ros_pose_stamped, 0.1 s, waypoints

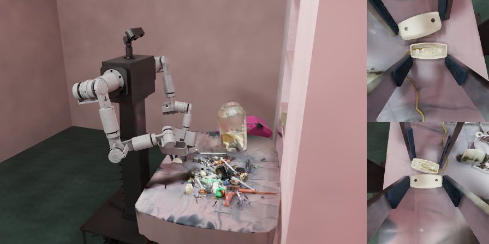R 311 -37 35, -5 57 -82, 100 7 -1, 60. L 309 25 15, -7 -31 -95, -98 22 0, 61. Camera 950 -1676 919, -32 88 -34, 94 34 0
right_pose: {position: {x: 0.3106, y: -0.0371, z: 0.0346}, orientation: {x: -0.651, y: -0.697, z: -0.202, w: 0.222}}
right_gripper: {position: 0.0597}
left_pose: {position: {x: 0.3088, y: 0.0250, z: 0.0149}, orientation: {x: 0.618, y: -0.770, z: 0.099, w: 0.124}}
left_gripper: {position: 0.0607}

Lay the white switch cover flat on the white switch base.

right_pose: {position: {x: 0.3032, y: -0.0284, z: 0.0340}, orientation: {x: -0.690, y: -0.653, z: -0.224, w: 0.215}}
right_gripper: {position: 0.0552}
left_pose: {position: {x: 0.3089, y: 0.0246, z: 0.0156}, orientation: {x: 0.619, y: -0.770, z: 0.100, w: 0.122}}
left_gripper: {position: 0.0586}
